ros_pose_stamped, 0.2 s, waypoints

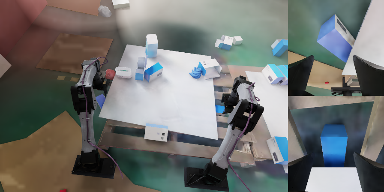R 443 -470 113, -3 -23 -97, -100 7 1, 87. L 445 389 132, 3 -1 -100, 0 -100 1, 87. Camera -121 41 1025, 55 4 -84, 10 -100 2
right_pose: {position: {x: 0.4426, y: -0.4696, z: 0.1135}, orientation: {x: 0.676, y: -0.728, z: 0.074, w: 0.087}}
right_gripper: {position: 0.0870}
left_pose: {position: {x: 0.4447, y: 0.3890, z: 0.1321}, orientation: {x: 1.000, y: 0.002, z: 0.014, w: 0.003}}
left_gripper: {position: 0.0870}

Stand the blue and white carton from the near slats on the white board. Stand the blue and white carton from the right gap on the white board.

right_pose: {position: {x: 0.4374, y: -0.4641, z: 0.1041}, orientation: {x: 0.683, y: -0.722, z: 0.071, w: 0.085}}
left_pose: {position: {x: 0.4471, y: 0.3936, z: 0.1260}, orientation: {x: 0.994, y: 0.111, z: 0.005, w: 0.005}}
